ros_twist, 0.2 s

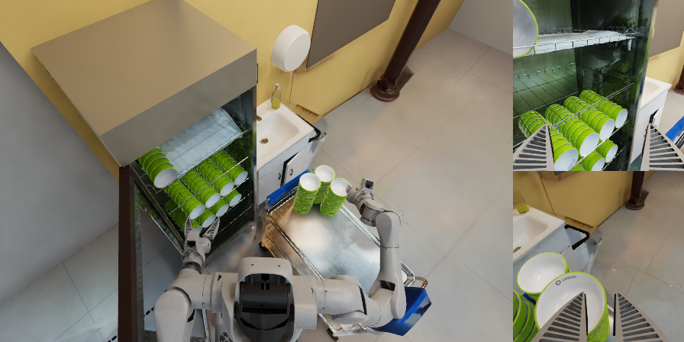R 553 -439 377, 70 -10 -71, -22 -97 -8, 35. L 339 261 444, 93 0 -37, 0 -100 0, 119. Camera -117 15 1568, 54 2 -84, 4 -100 0

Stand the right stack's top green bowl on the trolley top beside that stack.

right_twist: {linear: {x: 0.022, y: -0.010, z: -0.009}, angular: {x: 0.01, y: -0.01, z: 0.01}}
right_gripper: {position: 0.036}
left_twist: {linear: {x: 0.000, y: 0.000, z: 0.000}, angular: {x: 0.00, y: 0.00, z: 0.00}}
left_gripper: {position: 0.119}
